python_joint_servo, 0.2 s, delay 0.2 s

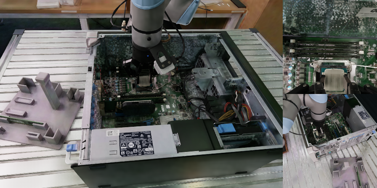R joints 58 -98 143 -129 -90 -31, 318 -38 53, -8 5 -100, 1 100 5, 38. Camera 749 -133 505, -63 13 -77, 13 99 7
arm.servo_j([1.017, -1.708, 2.499, -2.256, -1.564, -0.545])
arm.gripper.move(0.038)

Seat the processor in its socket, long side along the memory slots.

arm.servo_j([1.018, -1.696, 2.503, -2.270, -1.563, -0.544])
arm.gripper.move(0.000)
